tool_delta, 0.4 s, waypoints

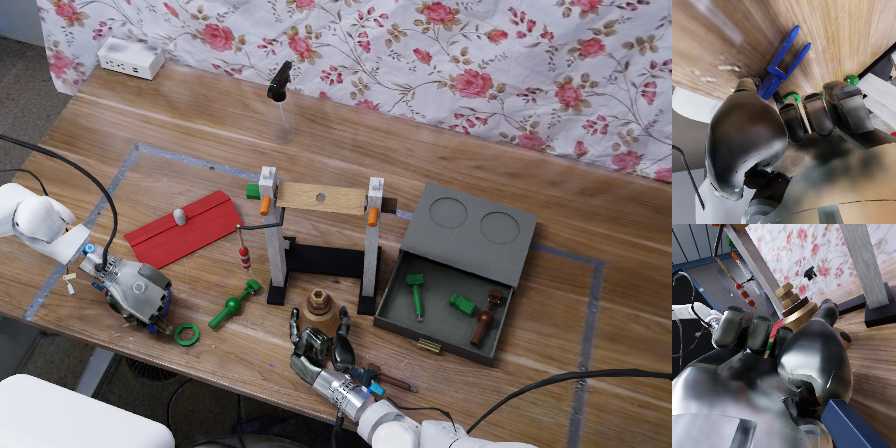R -28 1248 652, 5 -16 99, 98 -16 -8, 77, tips -7 -128 242, -8 -221 242, 9 -149 145, 31 -152 138, 49 -153 126. L -350 1299 649, 4 100 4, 98 -3 -17, 25, tips -32 154 225, -31 188 223, -17 159 128, 3 162 122, 21 171 111. Camera 1311, 0 83 56, 100 0 0

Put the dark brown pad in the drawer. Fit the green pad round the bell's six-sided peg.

R506506484500500500502t500499500i500500500m500500500 L500501481500500500503t500501500i500499500l500500500
